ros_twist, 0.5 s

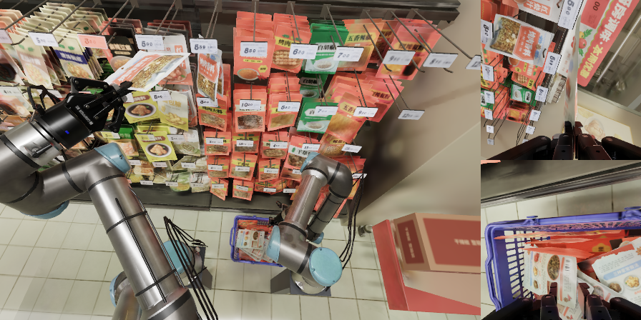R 335 -182 386, -11 39 -92, -11 -92 -38, 27. L 253 295 1596, 80 -60 0, 22 30 93, 4. Camera -129 43 1941, 53 1 -85, 5 -100 2

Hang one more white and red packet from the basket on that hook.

right_twist: {linear: {x: 0.001, y: 0.001, z: 0.002}, angular: {x: 0.00, y: -0.01, z: 0.00}}
right_gripper: {position: 0.028}
left_twist: {linear: {x: 0.000, y: 0.000, z: 0.000}, angular: {x: 0.00, y: 0.00, z: 0.00}}
left_gripper: {position: 0.000}
